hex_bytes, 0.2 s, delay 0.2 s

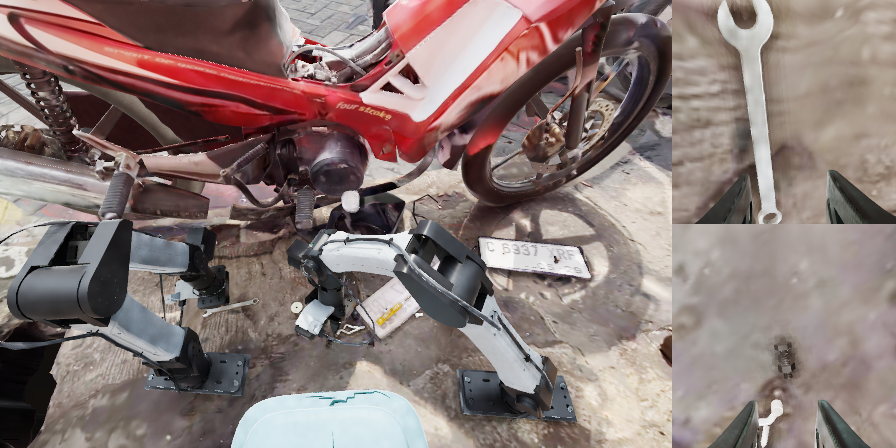R -45 744 203, -6 89 -45, -88 16 45, 29. L -334 784 297, 1 100 6, -18 -6 98, 37. Camera 834, -3 83 56, 100 4 0

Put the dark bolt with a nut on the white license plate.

8028047F97F8800809B2E80080080080280080C9C1
